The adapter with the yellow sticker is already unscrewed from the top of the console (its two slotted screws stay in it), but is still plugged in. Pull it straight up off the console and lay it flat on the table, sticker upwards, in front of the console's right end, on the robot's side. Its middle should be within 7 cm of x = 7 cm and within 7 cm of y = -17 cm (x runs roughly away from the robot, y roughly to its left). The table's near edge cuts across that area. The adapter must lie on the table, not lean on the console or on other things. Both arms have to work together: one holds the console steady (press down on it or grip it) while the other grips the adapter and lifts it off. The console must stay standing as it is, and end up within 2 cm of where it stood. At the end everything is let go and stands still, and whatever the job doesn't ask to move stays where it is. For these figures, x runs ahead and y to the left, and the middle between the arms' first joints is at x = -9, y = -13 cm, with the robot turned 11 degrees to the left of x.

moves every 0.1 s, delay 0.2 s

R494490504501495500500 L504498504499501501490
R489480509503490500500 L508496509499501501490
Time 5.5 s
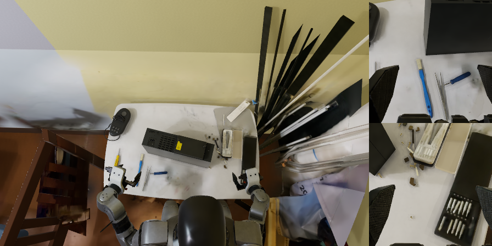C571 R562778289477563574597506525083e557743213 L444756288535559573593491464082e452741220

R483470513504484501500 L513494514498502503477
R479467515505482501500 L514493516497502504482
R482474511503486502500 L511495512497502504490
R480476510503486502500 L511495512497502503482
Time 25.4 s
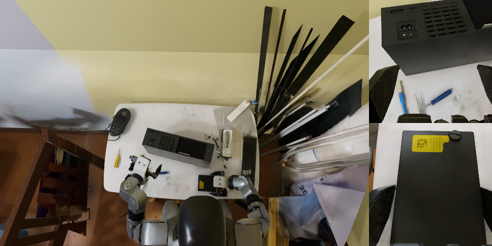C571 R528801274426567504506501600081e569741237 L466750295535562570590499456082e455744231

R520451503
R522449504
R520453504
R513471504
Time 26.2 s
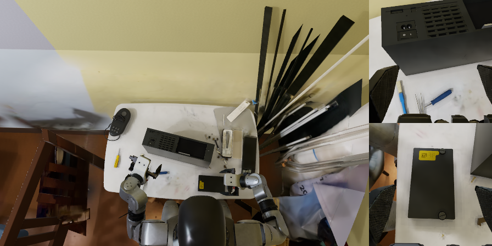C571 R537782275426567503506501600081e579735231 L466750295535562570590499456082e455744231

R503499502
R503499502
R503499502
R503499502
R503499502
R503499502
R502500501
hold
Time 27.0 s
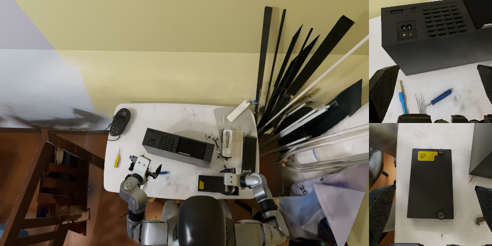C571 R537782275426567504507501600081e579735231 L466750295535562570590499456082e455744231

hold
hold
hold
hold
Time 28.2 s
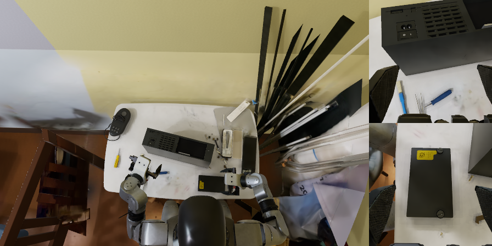C571 R537782275426567504507501600081e579735231 L466750295535562570590499456082e455744231

done
